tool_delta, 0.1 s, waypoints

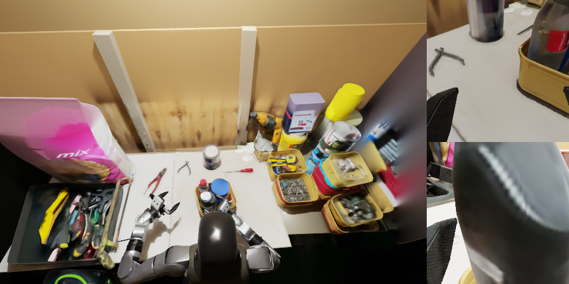R -17 911 346, -81 -8 58, 58 0 81, 82. L -193 914 363, 62 27 74, 77 -2 -64, 82. Camera 1065, 1 78 62, 100 -1 0

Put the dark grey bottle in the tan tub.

R503501464500502500501 L499500500500500501501
